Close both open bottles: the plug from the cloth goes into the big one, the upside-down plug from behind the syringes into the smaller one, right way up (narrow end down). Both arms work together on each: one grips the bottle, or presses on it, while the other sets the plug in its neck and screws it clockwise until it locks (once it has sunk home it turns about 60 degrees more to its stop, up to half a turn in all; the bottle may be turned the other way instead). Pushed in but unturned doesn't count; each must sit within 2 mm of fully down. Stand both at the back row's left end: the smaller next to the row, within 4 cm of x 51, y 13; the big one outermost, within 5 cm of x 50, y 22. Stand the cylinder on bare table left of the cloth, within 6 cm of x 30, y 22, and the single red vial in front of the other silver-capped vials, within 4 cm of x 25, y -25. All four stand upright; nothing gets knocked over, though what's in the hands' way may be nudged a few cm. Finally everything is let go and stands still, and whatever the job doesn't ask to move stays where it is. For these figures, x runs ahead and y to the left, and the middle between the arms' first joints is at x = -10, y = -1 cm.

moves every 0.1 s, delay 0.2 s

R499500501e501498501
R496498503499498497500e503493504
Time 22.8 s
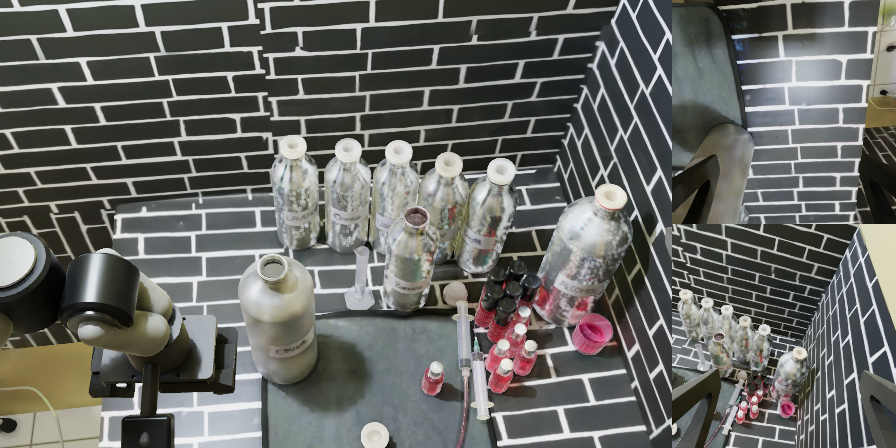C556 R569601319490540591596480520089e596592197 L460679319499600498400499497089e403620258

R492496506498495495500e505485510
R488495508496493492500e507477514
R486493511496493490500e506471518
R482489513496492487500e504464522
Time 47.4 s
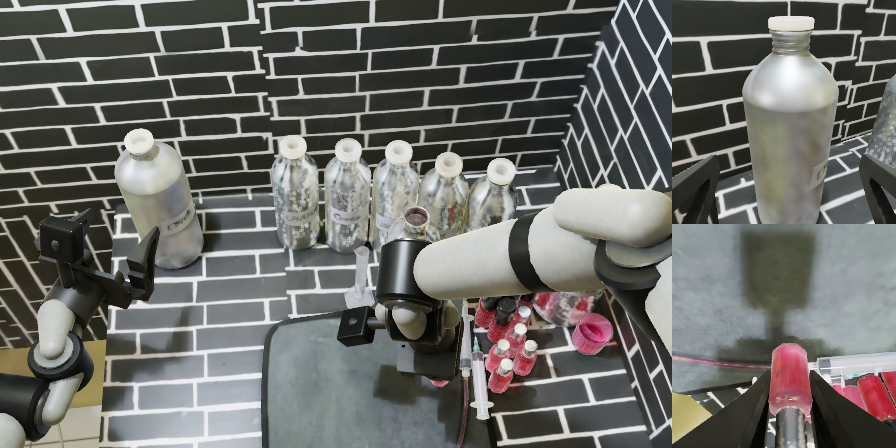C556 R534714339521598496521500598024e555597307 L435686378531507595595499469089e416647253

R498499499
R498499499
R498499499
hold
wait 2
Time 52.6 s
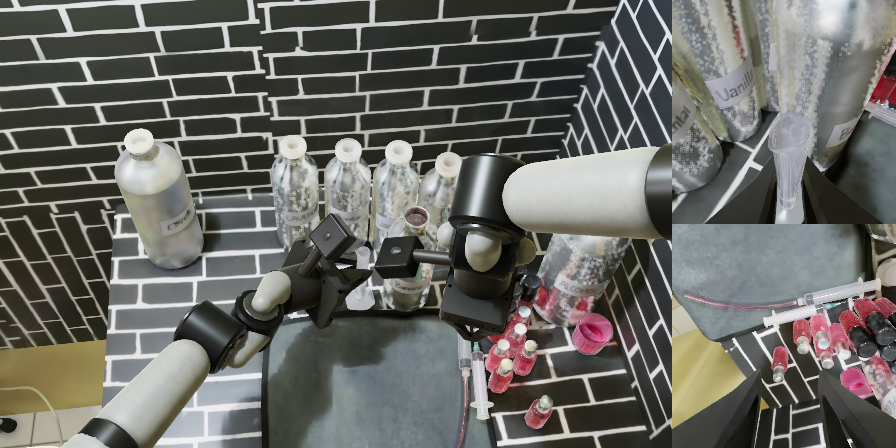C556 R537681342506600494529504595042e568572297 L512708372577543547552500415014e437654275

R480466547503492504500
R482477547502493503500 L501498500
R483486544502494503500 L501498500
R485497534501495503500 L500495500
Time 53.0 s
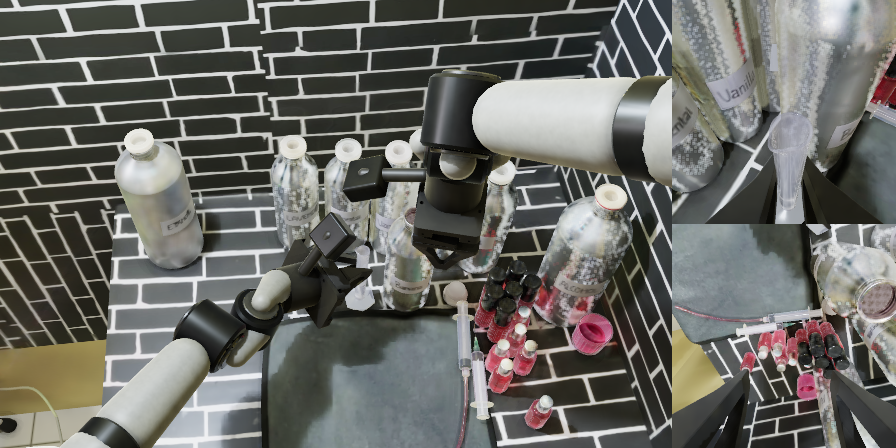C556 R531667361504600498520501598051e560569298 L512708372577543547552500415014e437654275

R489504523500496502500 L500492500
R493508512 L500488501
R494508505 L499490501
R495507500 L499492500
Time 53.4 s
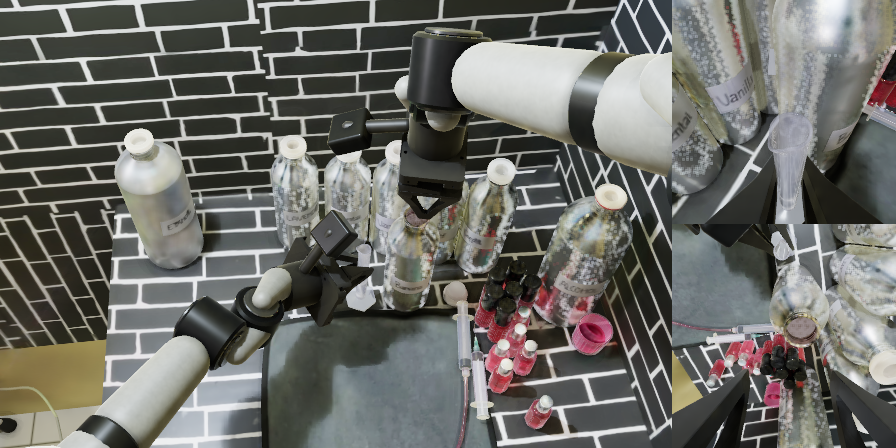C556 R527667372502600500515500599051e555573301 L513705372577543547552500414014e437653275

R497504501 L500494500
R497501502 L500497500
R498499502 L499498501
R498498502
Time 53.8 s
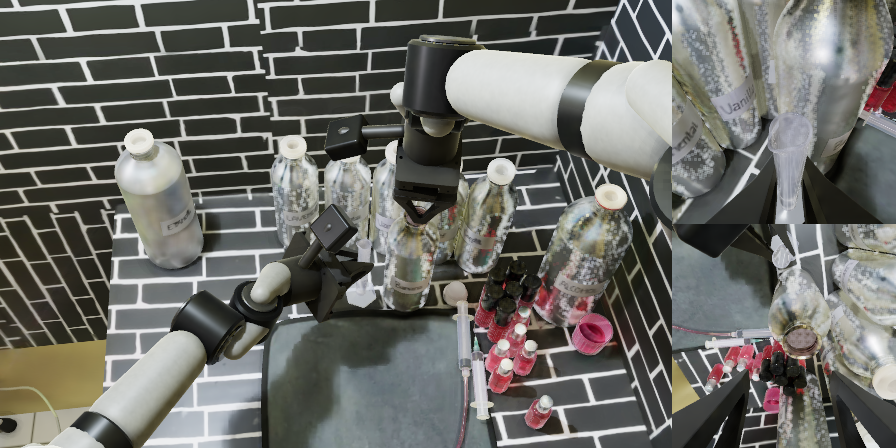C556 R527670372501600498515502599051e554575302 L513703372577543546551500414014e435652275

R497498502
R497498501
R498499501
hold
hold
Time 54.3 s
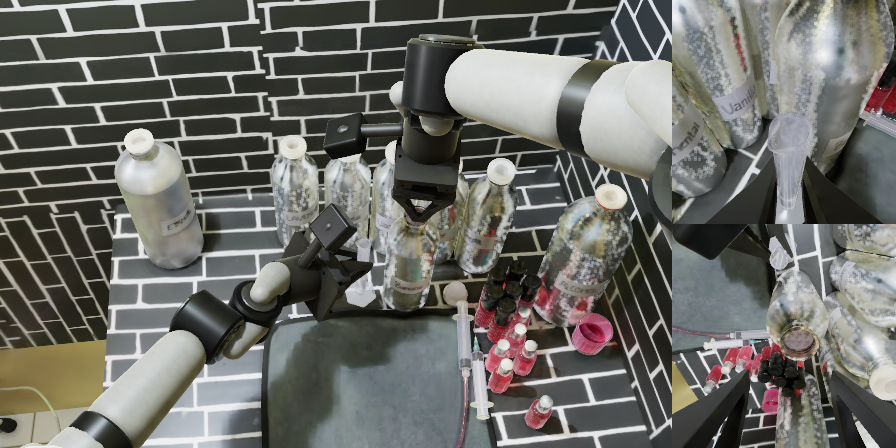C556 R526670372501600499515501599051e554575302 L512703372577543547552500415014e435652275

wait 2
R500500500 L496499498500499499500
R501501501 L492498497500497499500
R501504501 L481497494500494500500
R500506501 L473499490500492501500
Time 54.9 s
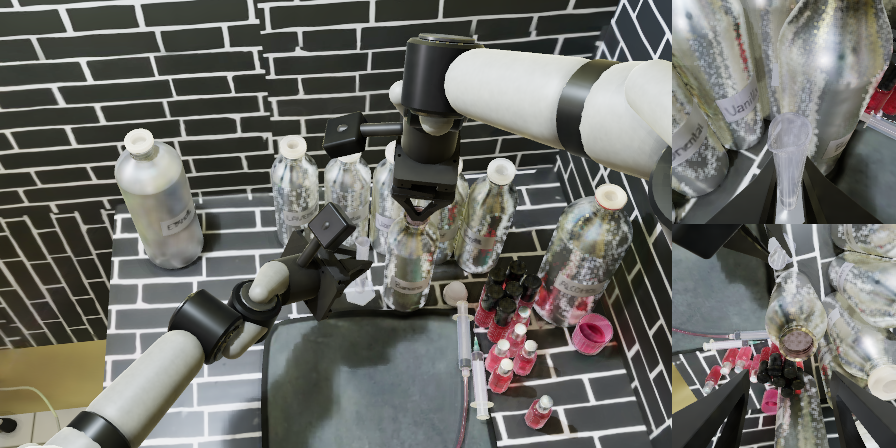C556 R526669372501600499515501599051e554575302 L512702372577542548553500415014e433652274

R500507502 L460502486500490501500
R500507503 L452502486499488500500
R500509503 L444505486499487501500
R500510502 L443505485500488501500
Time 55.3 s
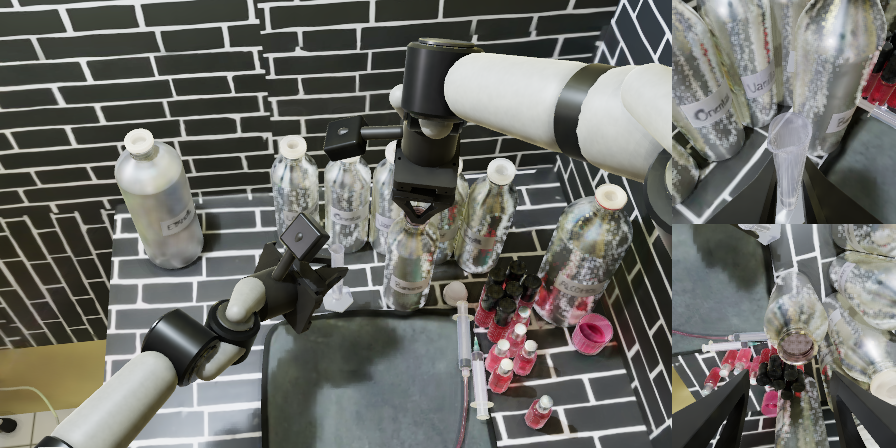C556 R526672373501600499515501599051e554576303 L499700367570542558564500423014e425649266

R500511501 L440506485500488501500
R500512502 L439507485499488500500
R500512502 L439507485499488500500
R499512501 L439507484500488501500e481483476
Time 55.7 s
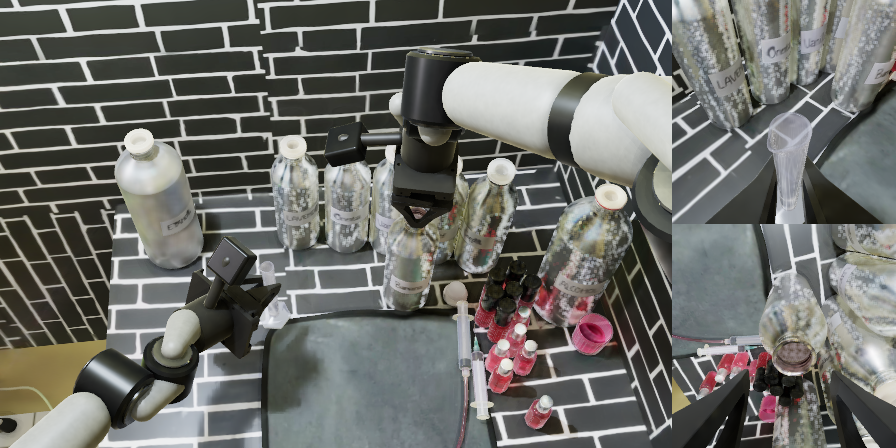C556 R526675373501600499515501599051e553579304 L476701361559542569576499435014e415644256

R499510501 L442507484500488501500e483483478
R499509501 L445508484499488501500
R500507501 L455510486499491501500
R499507500 L462510490500493501500
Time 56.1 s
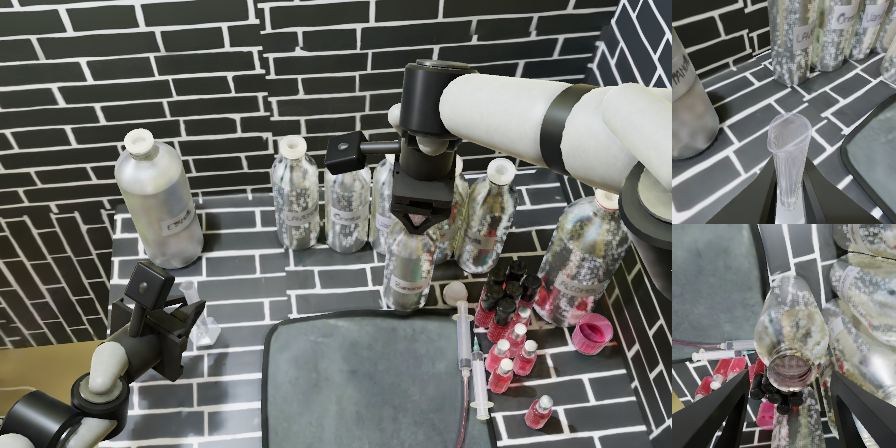C556 R526679374501600499515501599051e553581305 L453703356546543578586499449014e409637249

R500505501 L476511494500495500500
R500505501 L483514495499497501500
R500503501 L492508499
R499503500 L497505501
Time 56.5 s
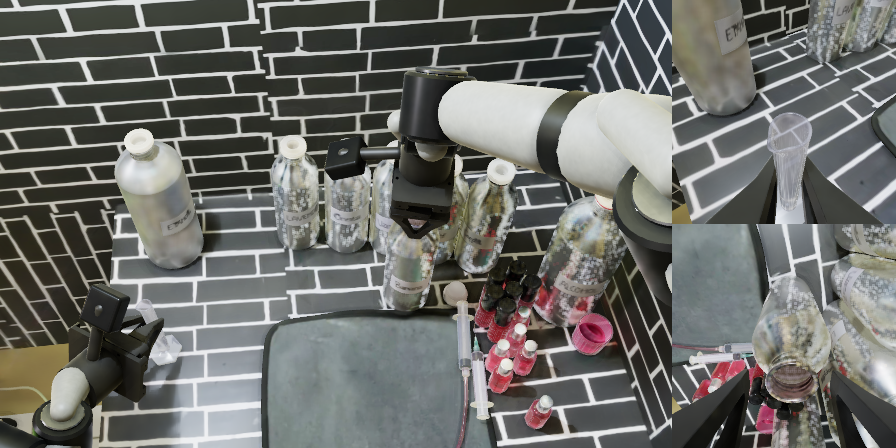C556 R526681374501600499515501599051e553583305 L444707352541544580589499455014e407635246

R499502500500500501467 L499502501501500500527
R499501500500500501467 L499501500501500500527
R500501500500500501479 L499500500501501500518
R500501500500500500487
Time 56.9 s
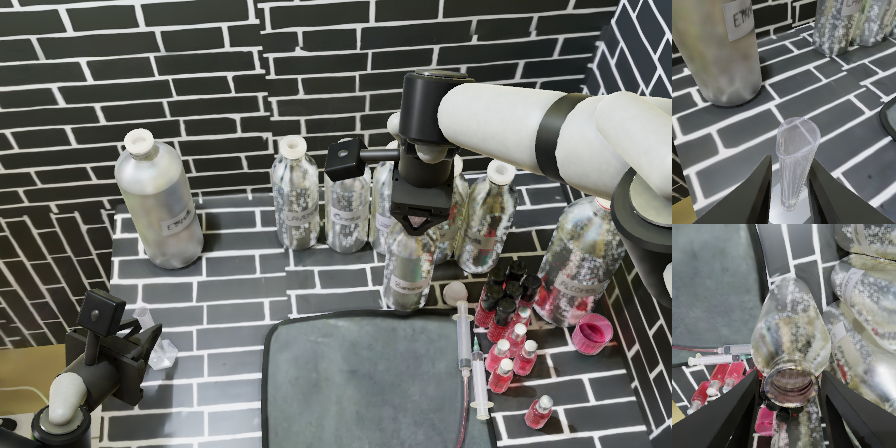C556 R526682374500600499515501599033e553583306 L443708353540543581590499456037e407636246

R499501500500500500487
R500501500500500500487
hold
R501499500 L498500497
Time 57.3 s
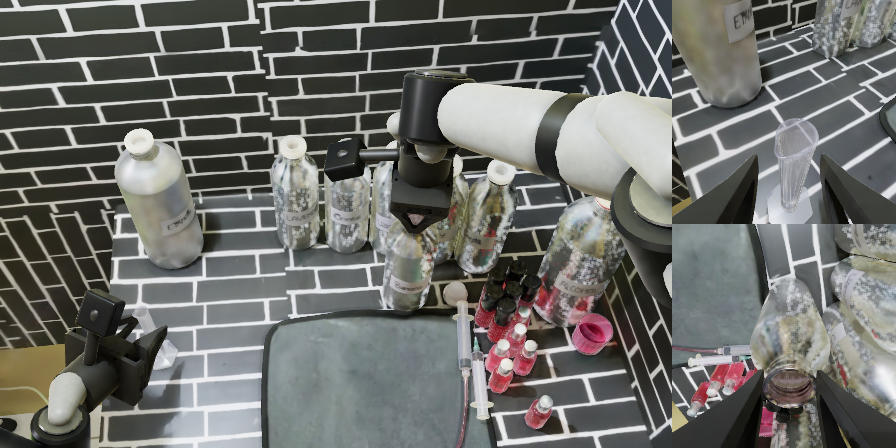C556 R526682374500600499515501599033e553583306 L443708353540543581590499456039e407636246

R501497500 L497499495
R500493500 L494496488
R499489500 L491494484
R501486501 L489493482
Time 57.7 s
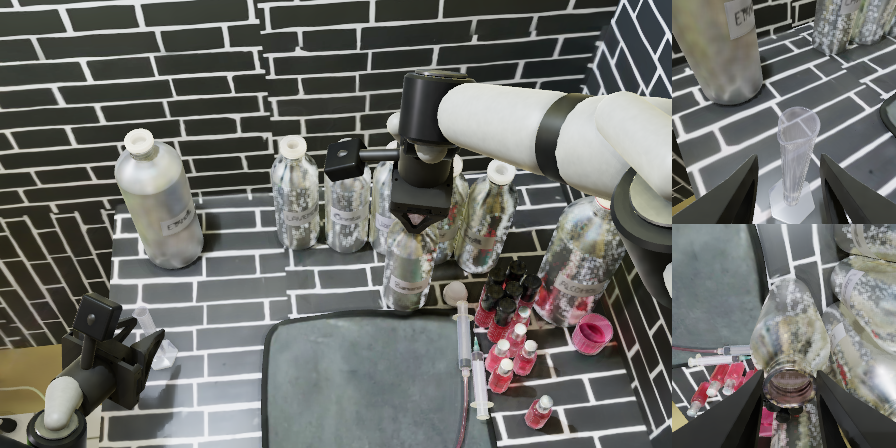C556 R526682374500600499515501599033e553583305 L442708350541543581589500455039e406633245

R501484501 L489494482
R501488500 L492495486
R500491499 L494496490
R500494498 L497498495
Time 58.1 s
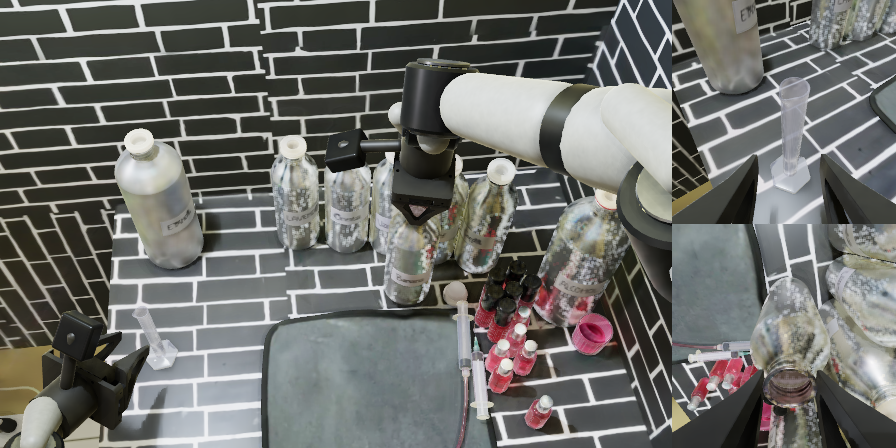C556 R526678375500600500514500599033e553581305 L438705344541543581589500455039e403626245

R500495499 L499500498
R501496499
R501496500
R501497500
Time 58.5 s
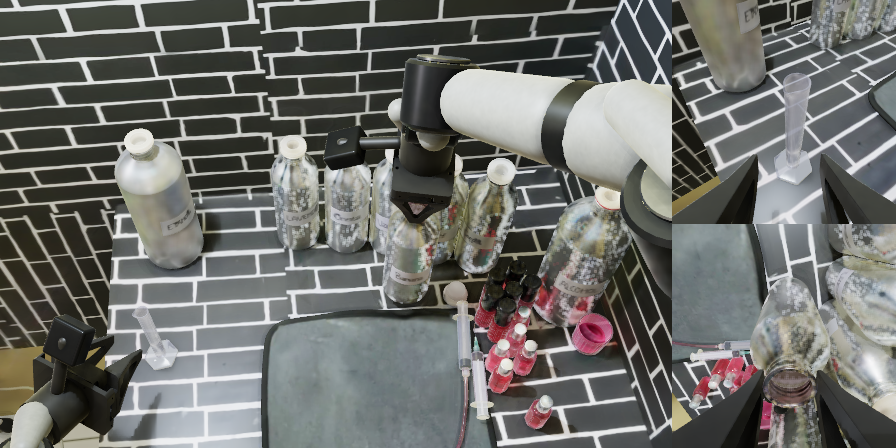C556 R526677374500600500514500599033e553580305 L437704343541543581589501454039e402623245

R501496500
R501497500
R501498500
hold
hold
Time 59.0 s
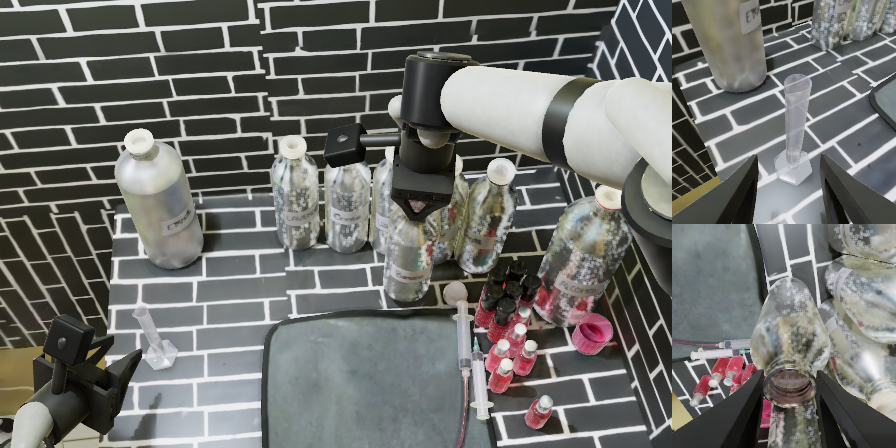C556 R526676375500600500515500599033e553580304 L437704343541542581589500455039e402623245

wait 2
R500500496500498500490 L506499500500501500494
R500500493500497500490 L512498500500502500494
R500499488500494500490 L526496500500506501500
R502498485501491500490 L536494500500509501500
R501497477501487500490 L548491502501511501500
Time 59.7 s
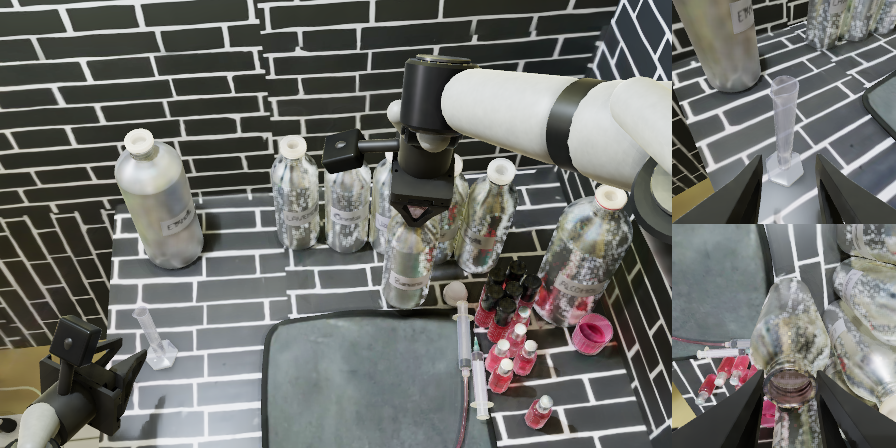C556 R525676371500600498511502599033e555578303 L442705342543544579588499453033e402625245

R500497472501486500490 L553491504501513501500
R499498468501485500490 L558494508501514500500
R498499468501484500490 L557497512501514500500
R498500466501484500490 L557499517502514500500
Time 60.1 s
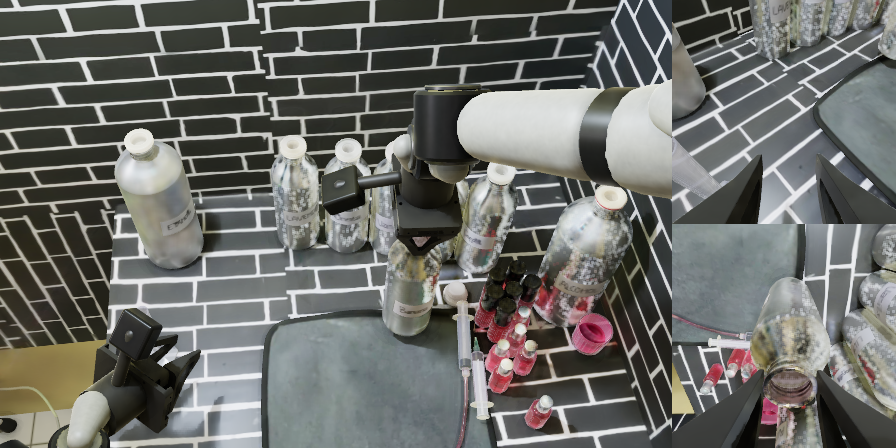C556 R525676359500600498492502600033e560572299 L462703343554545571580500439033e406632246

R497500466502484500490 L556501521502514500500
R496501466502485500490 L553505525501513500500
R496501467501485500490 L554505526501513500500
R496502473501487500490 L554504526501513501500
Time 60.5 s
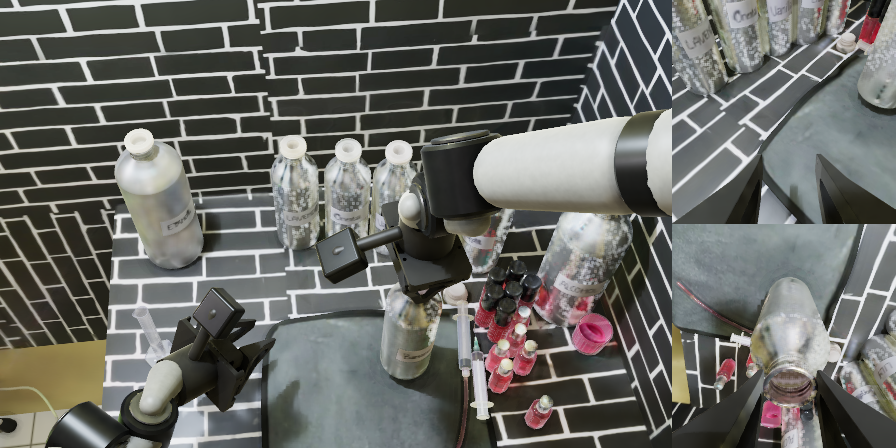C556 R523677343500600498471502596033e563566295 L484705349567545559567500425033e415645251

R498503478501490500490 L555504525501514501500
R498504487501493500490 L555506525501514500500
R499505492501495500490 L554508524501514500500
R500506498501497501490 L554509523501514501500
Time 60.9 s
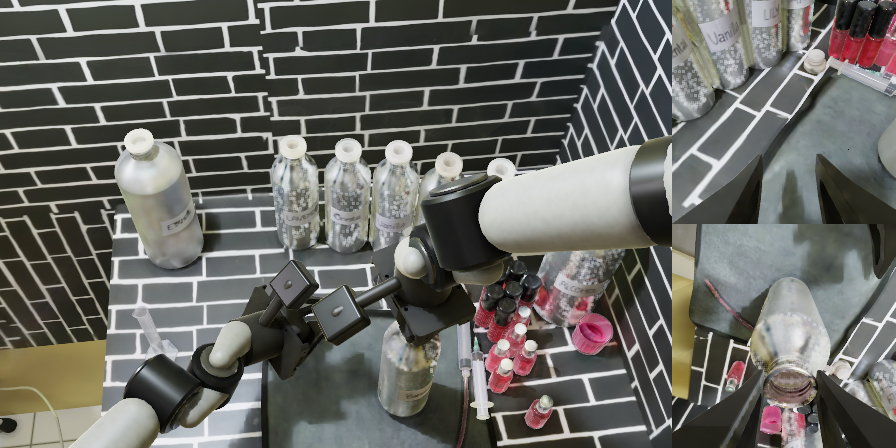C556 R522678333501600498458502591033e564563292 L505709358576546546552500415033e429654263

R500507499 L555508522501514500500
R500507500 L549506520501512500500
R500507500e506508504 L544505516501510500500
R500506500e506508504 L531503512501508500500
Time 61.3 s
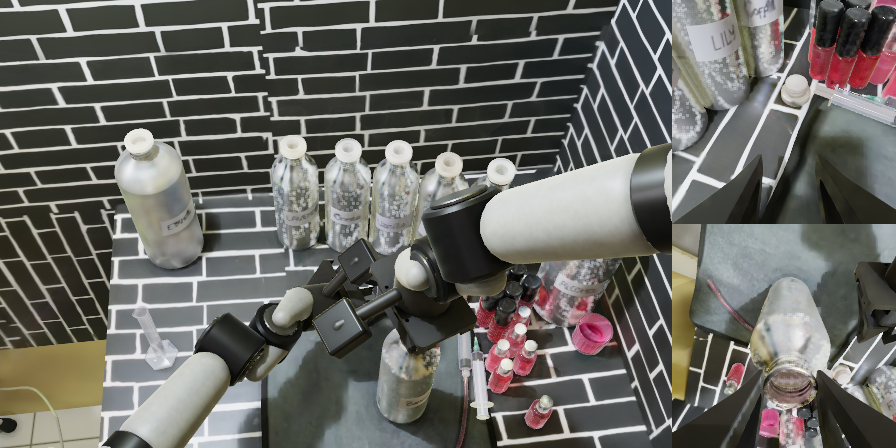C556 R522679333500600498456501590033e565563292 L525715366583546532537499407033e445657276

R500504502 L521502509501506500500
R500502500 L507499507
L500499504
L498500502
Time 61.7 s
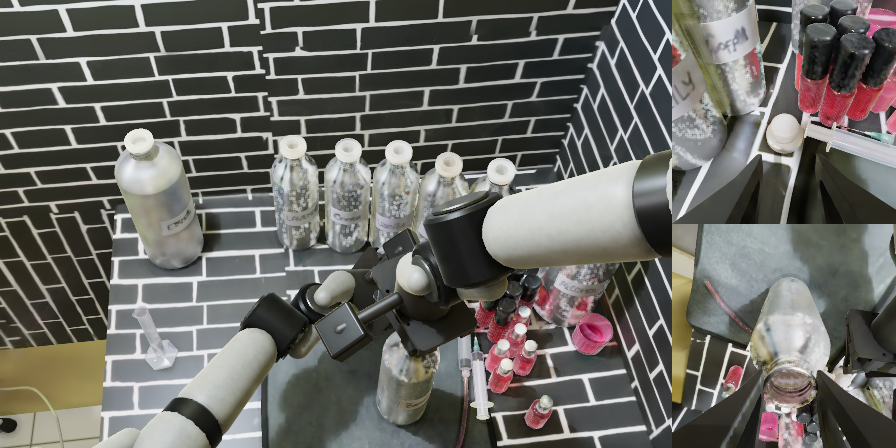C556 R522681333500600499456501590033e566565293 L535716369585545526529500404033e455656283

L498501501
L498500502
L497500502
L498501501
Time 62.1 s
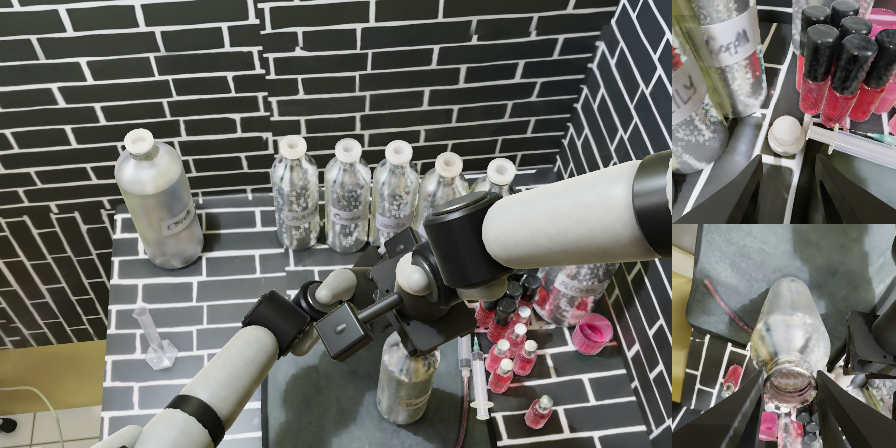C556 R522681333500600499455501589033e566565293 L535716369585546525529500404033e455656284

hold
hold
hold
hold
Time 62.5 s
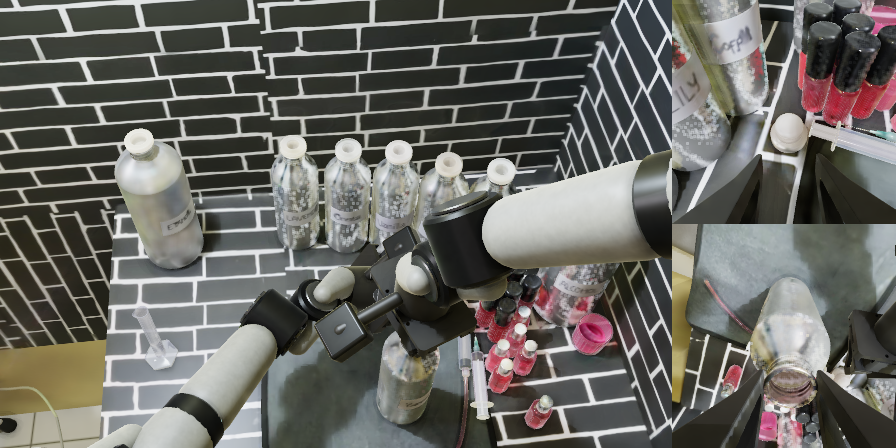C556 R522681333500600499455501589033e566565293 L535716369585546525528500404033e455656284

R500501500500500500521 L501501501
R500501500500500500521 L503503503
R500501499500500499517 L507504505
L512504507
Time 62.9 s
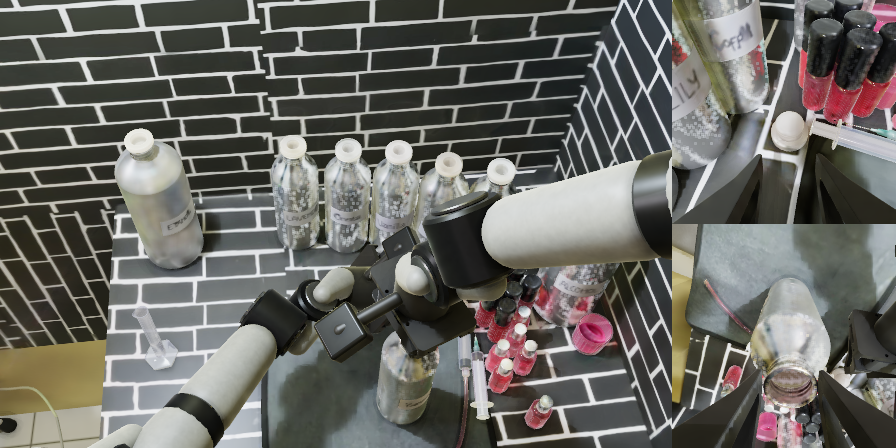C556 R522681333500600499455501589050e566565293 L534717369585547525529500404033e457655285

R500496500 L515505508500500500500
R500493500 L516505507
R499484500 L516503505
R498477500e506488489 L515502503
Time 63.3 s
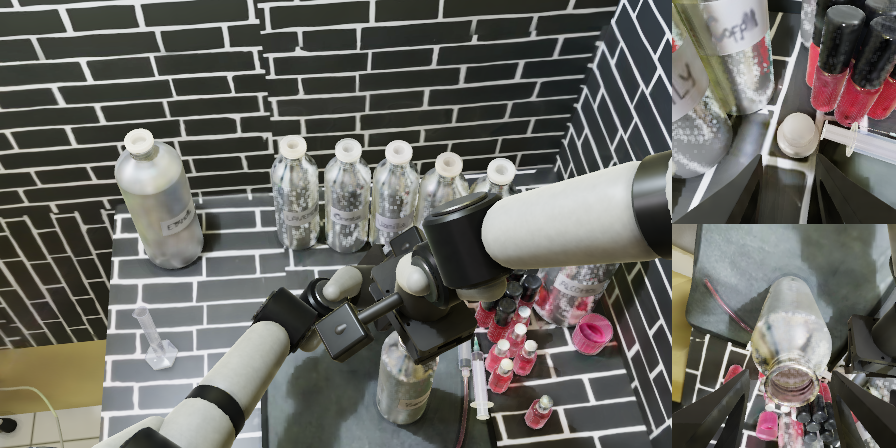C556 R523680333501600499455501590051e566564292 L538721372584547526529500404033e463654288

R496468510e504486488 L514502502
R495466518 L513502501
R492465527 L512501500
R490465535 L511501501
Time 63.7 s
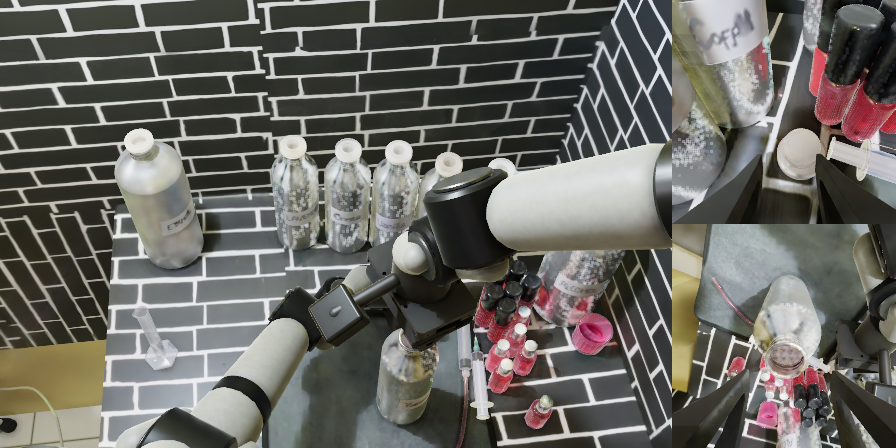C556 R521670335501600498455503589051e567561290 L542723373584547526529500404033e470652291

R491475527 L508500501
R492485517 L507499500
R495494506 L504499500500500499479
R497498503 L502500500499500500479
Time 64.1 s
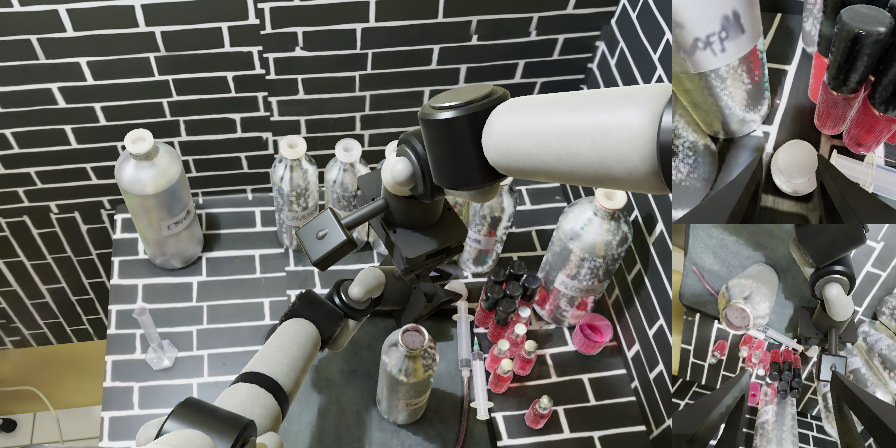C556 R518659346500600499456501590051e565558289 L545723373585547526529500404033e473650293

L501500500499500500489
L501500499500500500493
L501500499500500500493
L501500500500500500493
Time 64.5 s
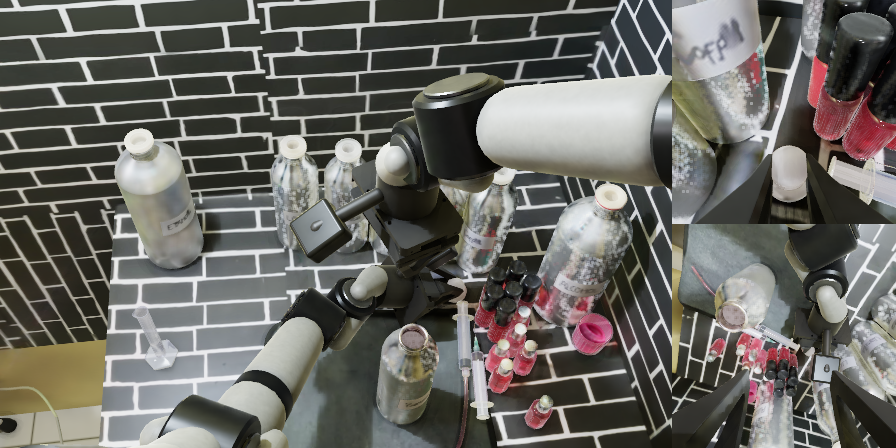C556 R517659347500600499456501590051e564558289 L545723374585547525529500404020e474650293

L499497500
L498493500
L493489501
L489484503
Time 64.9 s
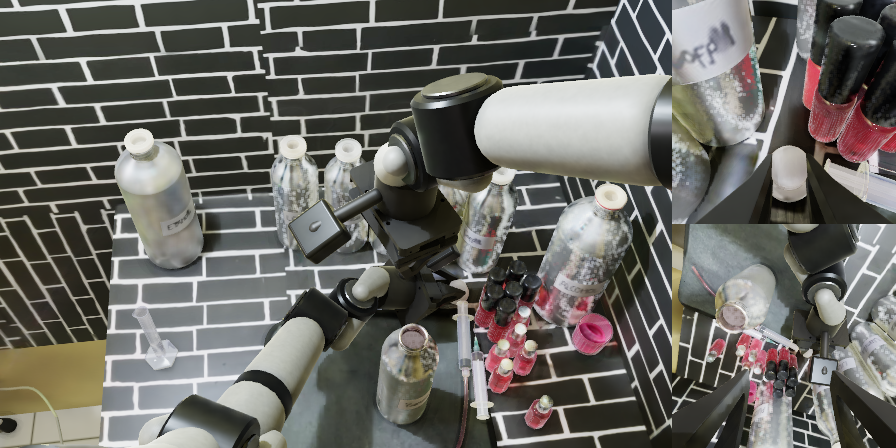C556 R517659347500600499455501590051e564558289 L546722372585547524528499404020e472651292

L490486502
L492491501
L495497501
L499498501
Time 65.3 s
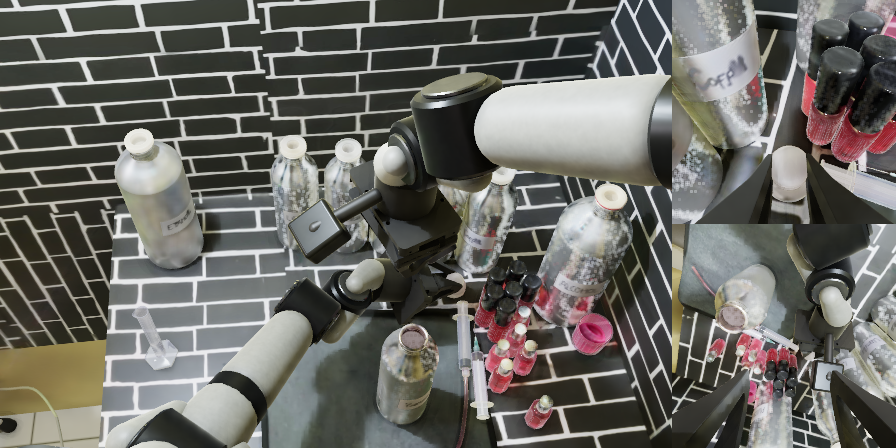C556 R517659347500600499455501589051e564558289 L543717372585547525528499404020e466652290

hold
hold
hold
hold
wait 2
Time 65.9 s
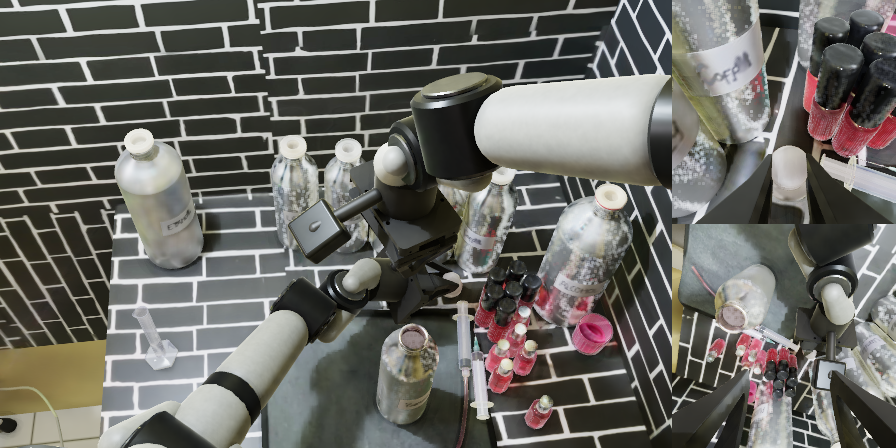C556 R517659347500600499455501589051e564558289 L543717373585547525529499404020e464652290

hold
hold
hold
hold
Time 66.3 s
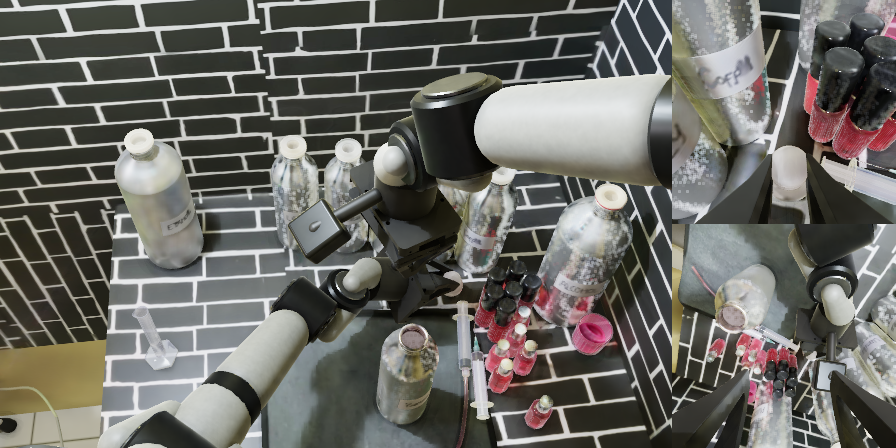C556 R517659347500600499455501589051e564558290 L543717373585547525529500404020e463652289

R499498502499501501500 L497497499502500502490
R499497505498501502500 L494493498505500503490
R497494511497502503500 L485486498510501506490
R495492515495503504500 L477483496513501509490
R494489521493504505500 L470477496518501512490
R493488523492505506500 L466473496520501513490
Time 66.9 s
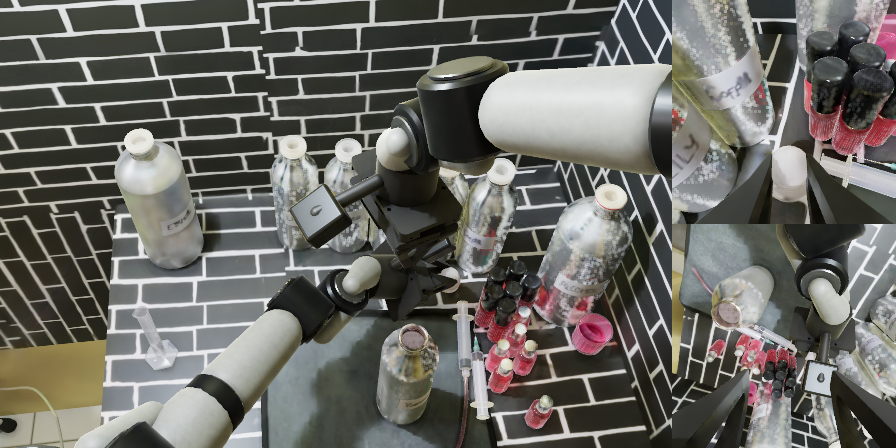C556 R517656352498600495457504590051e563560291 L540711371581550530527514405020e455652287

R491487527490506507500 L466471498522502514490
R490486530488506508500 L466471500522502515490
R490487530489505508500 L469468502522501515490
R491490526490505507500 L472465504522501515490
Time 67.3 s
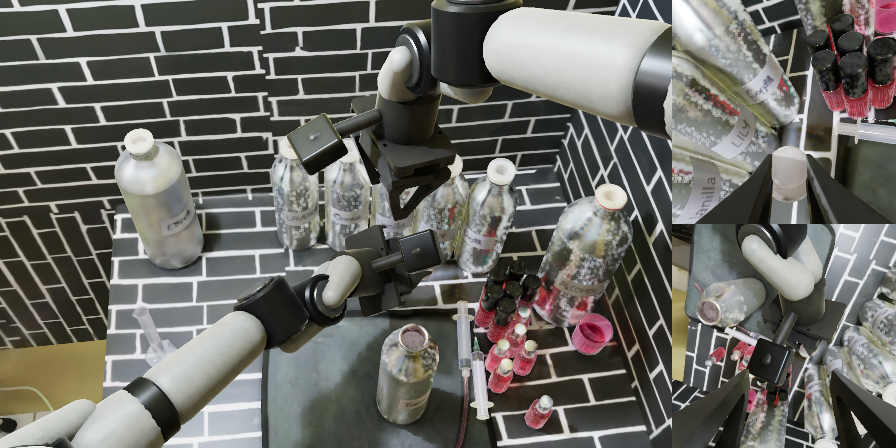C556 R514650363489598482464513592051e560566297 L528699369573553543520545413020e439646284

R492493521491504506500 L473464505522502515490
R491494518492503505500 L473464505522502515490e475478495
R493498512494502503500 L473463505523502515490e477478494
R493501507496501502500 L474464504522502514490
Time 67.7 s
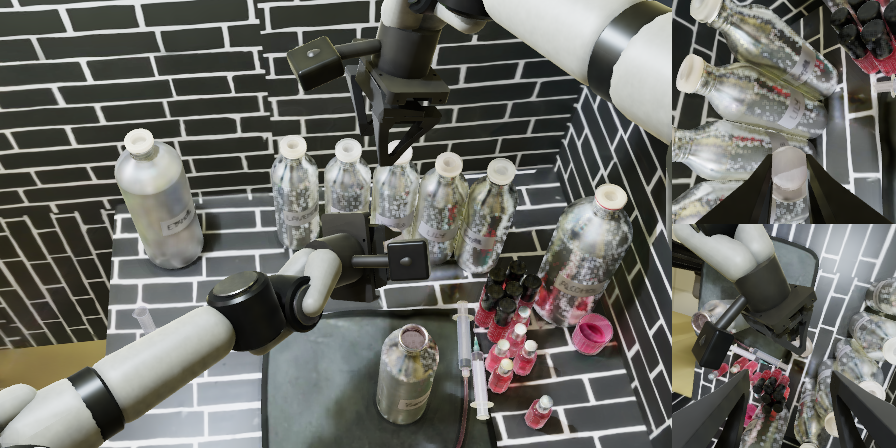C556 R512645374479594471468521592051e552574303 L519684370563552558506571430020e428637282

R494503502 L475465504522502514490
R496503500 L475465505523502515490
R497503499 L480471504525503517490
R498504499 L484477504527505519490
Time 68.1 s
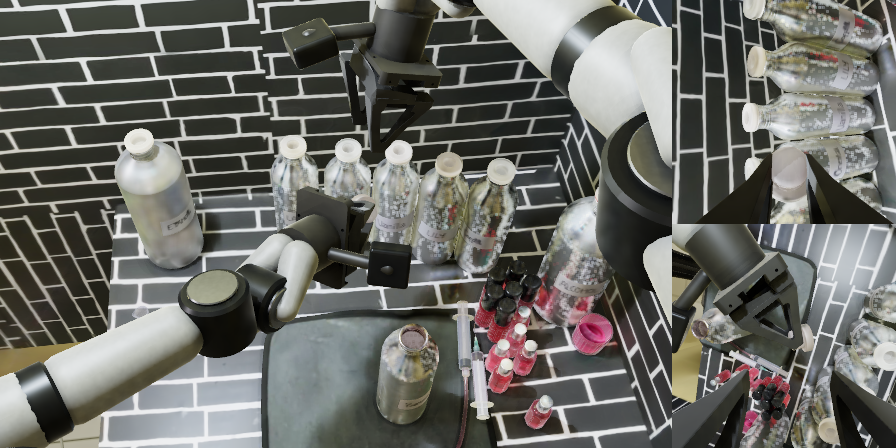C556 R510645375478592468469524592051e547577305 L510670371555544571488588455020e420628280

R498505499 L492486503530507521490
R499505499 L496491503532508523490
R499505498 L499497503533508525490
R498505498 L501497503533508525490e506504503
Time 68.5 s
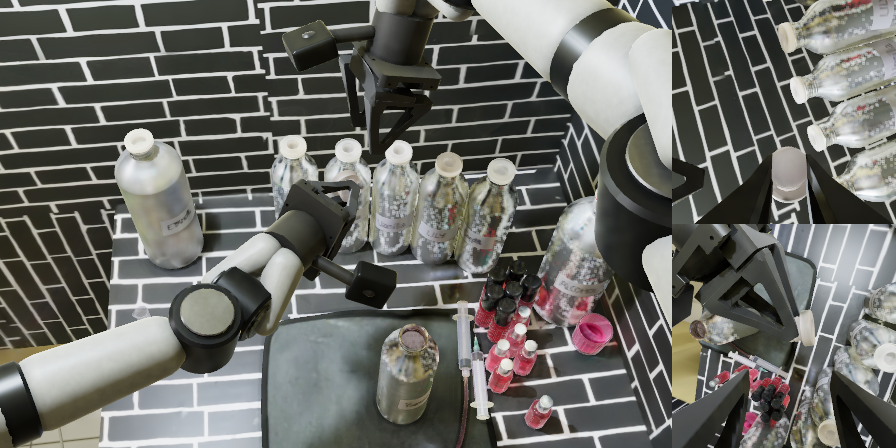C556 R510647375478592468469524592051e547578306 L506663371552528581459591495020e418622280

R498505499 L503496503533508524490e507506504
R499505499 L503499501533508524490
R499505498 L503503499532509525490
R499505498 L503499500533509525490
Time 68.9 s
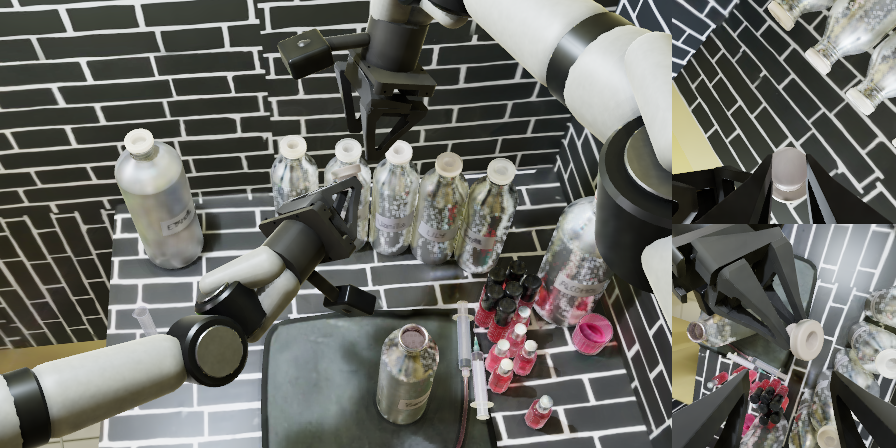C556 R509648375478592468468524592051e547578306 L506662371554508584432562538020e420622282

R500504499 L503495502530508522490
R501503500 L503498502526507519490
R500503499 L502500502518504514490
R500502499 L501500502512502509490
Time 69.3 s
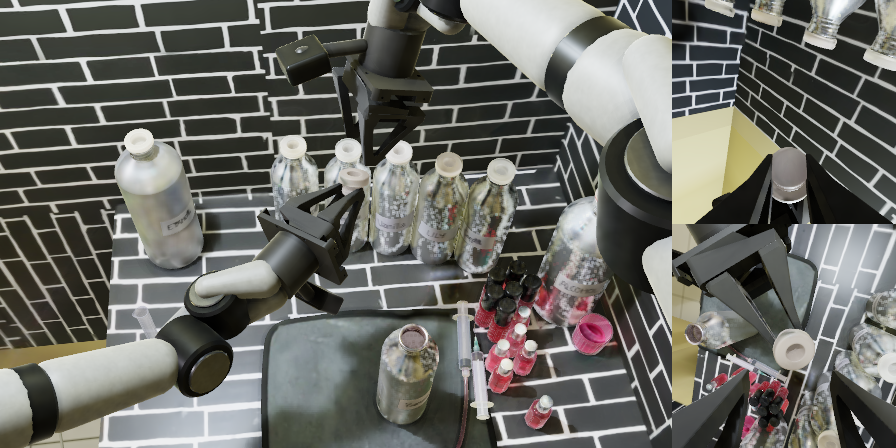C556 R508649374478592468468524592051e548579306 L507661371564493577425517564020e423622285

Re497499499 L501500501506501504490e507492508
Re497499499 L500501502e506492507
L500499504
R498498501 L499497505
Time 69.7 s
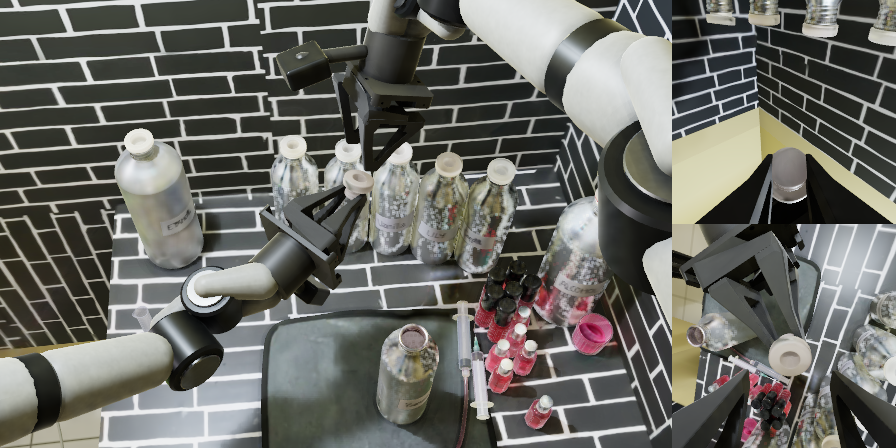C556 R509651373478592467469525592051e548579306 L508662370567491573427505568020e425621287

L498499505
L498500505
L499499504
L499499502
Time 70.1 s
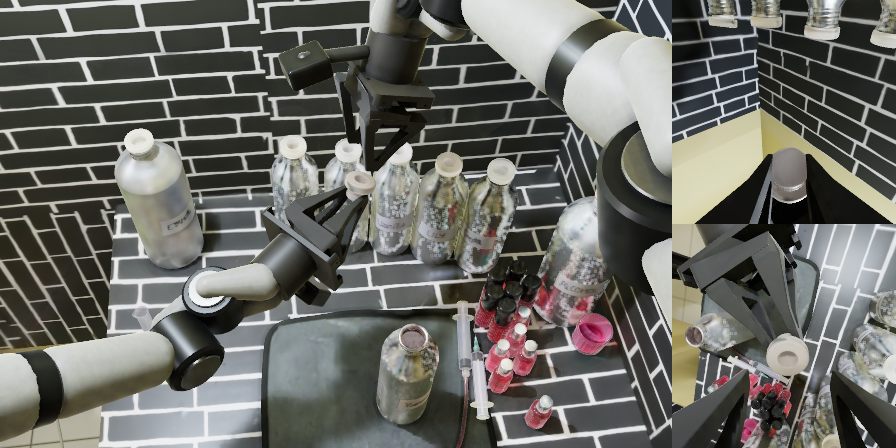C556 R509650374478592468469524592051e548579306 L508662370567491574426504567020e426620288

hold
hold
hold
hold
